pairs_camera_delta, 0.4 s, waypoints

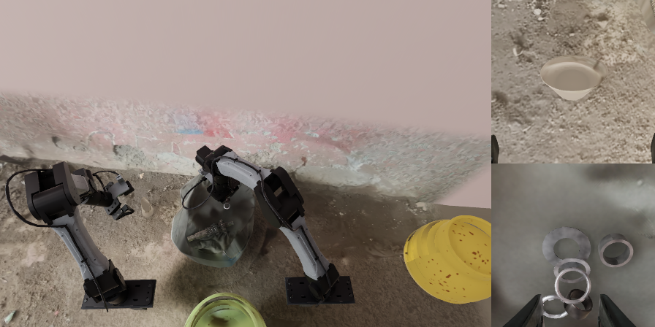R -74 126 1061, 2 58 81, 71 -58 39, 35. L -481 155 1154, 38 23 90, 61 67 -43, 97. Camera 1232, 3 -54 -84

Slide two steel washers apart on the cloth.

R: position x=-6 y=+4 z=+18 rotation rx=+1.6 ry=-1.4 rz=+0.9 grip=-1 | L: grip=+1
